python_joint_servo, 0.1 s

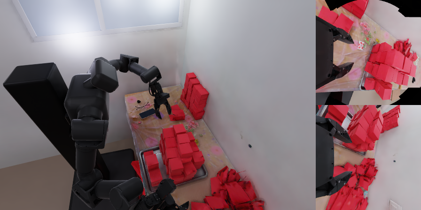R joints 13 -12 -45 -132 18 51 80, 378 -440 204, 75 31 -58, 39 -92 1, 108. L joints -59 57 -64 -124 60 64 -13, 413 102 149, 21 -50 -84, -91 -41 1, 78. Camera 213 -674 1056, 13 70 -70, 98 -18 0
right.servo_j([0.233, -0.210, -0.790, -2.312, 0.322, 0.890, 1.399])
right.gripper.move(0.108)
left.servo_j([-1.024, 1.001, -1.118, -2.156, 1.050, 1.108, -0.230])
left.gripper.move(0.078)

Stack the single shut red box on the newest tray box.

left.servo_j([-1.076, 1.083, -1.237, -1.999, 0.760, 0.874, -0.582])
left.gripper.move(0.079)
